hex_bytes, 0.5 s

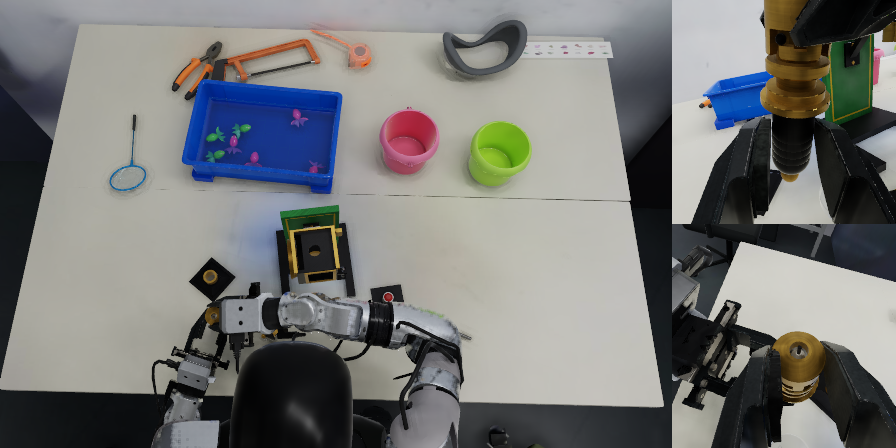R -187 909 179, -91 41 3, -7 -24 97, 29. L -196 965 187, 29 -16 94, 95 18 -26, 25. Camera 1079, 1 94 35, 100 -1 0

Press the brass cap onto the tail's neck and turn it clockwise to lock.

7FA8067FE800800800FFB7F57F980080A7F3805FFF
